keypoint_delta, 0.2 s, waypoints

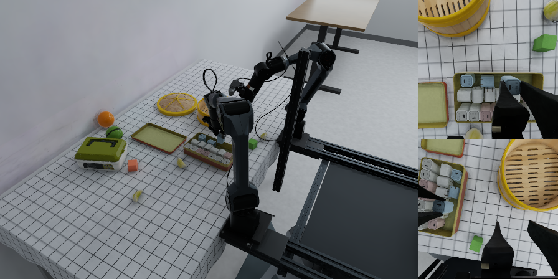R 148 754 1192, -31 94 11, 33 0 94, 53. L 56 786 1053, 16 95 28, 85 2 -53, 29. Camera 875, 0 61 79, 100 -1 0

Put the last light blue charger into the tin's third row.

R501501500498499495501499504 L502522499491500506511501492
